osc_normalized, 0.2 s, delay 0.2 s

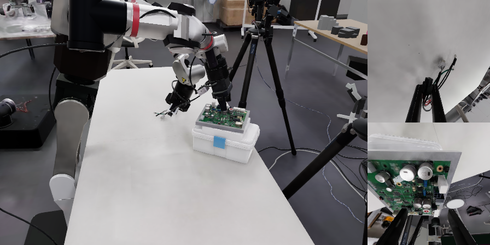R 472 -14 193, 29 -15 -95, 47 88 0, 76. L 282 228 47, -29 32 -90, -83 38 41, 14. Camera 124 -1061 749, 14 85 -51, 99 -16 0

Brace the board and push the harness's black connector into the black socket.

[0.001, -0.005, -0.022, 0.000, 0.000, 0.000, -0.76, 0.001, -0.001, -0.018, 0.000, 0.000, 0.000, 1.00]
